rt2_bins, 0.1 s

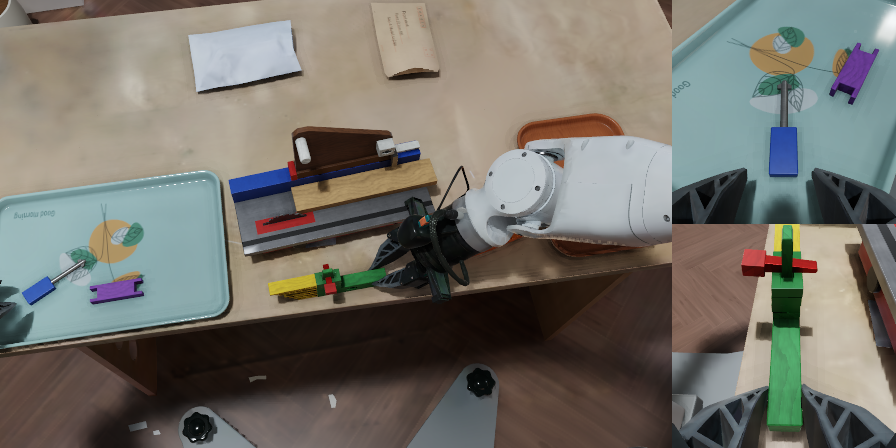R 384 -63 18, -5 71 -71, 100 7 0, 18. L 411 451 52, 36 -57 -74, -85 -53 0, 37. Camera 87 43 824, 43 -6 -90, -14 -99 0

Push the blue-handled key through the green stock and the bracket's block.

0 128 128 135 128 128 128 255 131 122 119 127 128 127 131
